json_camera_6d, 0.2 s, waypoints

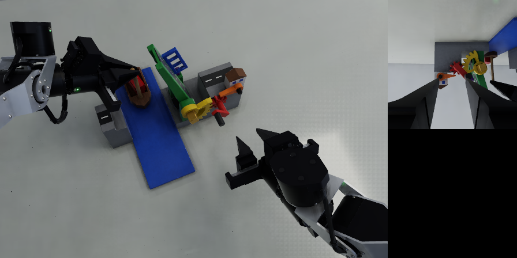R 105 16 568, -33 -52 79, -92 34 -17, 41. L -124 -118 615, 73 -22 65, -54 -76 35, 9. Camera 636, 0 -42 -91
{"right": {"position": [0.105, 0.016, 0.568], "rotation": [0.185, 0.782, 0.596, -0.924, 0.345, -0.165], "gripper": 0.041}, "left": {"position": [-0.124, -0.118, 0.615], "rotation": [-0.416, 0.607, 0.677, -0.539, -0.764, 0.354], "gripper": 0.009}}

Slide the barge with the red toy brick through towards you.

{"right": {"position": [0.105, 0.016, 0.568], "rotation": [0.185, 0.782, 0.595, -0.924, 0.344, -0.165], "gripper": 0.042}, "left": {"position": [-0.118, -0.104, 0.608], "rotation": [-0.415, 0.612, 0.673, -0.539, -0.761, 0.360], "gripper": 0.000}}
